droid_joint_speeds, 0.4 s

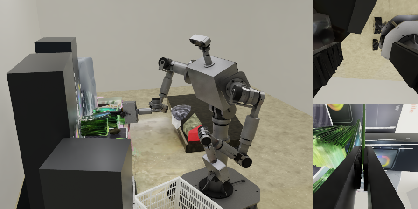R joints 138 -90 -106 -98 -67 85 -26, 666 -338 157, 82 -57 -11, 9 -7 99, 3. L joints 49 90 -101 -112 -18 148 -25, 371 448 -1, -40 1 -92, -3 -100 1, 72. Base. Camera 1236 1415 883, -43 -84 -34, -89 46 0

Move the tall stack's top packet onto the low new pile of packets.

[-0.52, 0.45, -0.15, -0.72, 0.71, -0.63, -0.16, 1.00, 0.00, 0.00, 0.00, 0.00, 0.00, 0.00, 0.00, 0.00, 0.000, 0.000, 0.002]
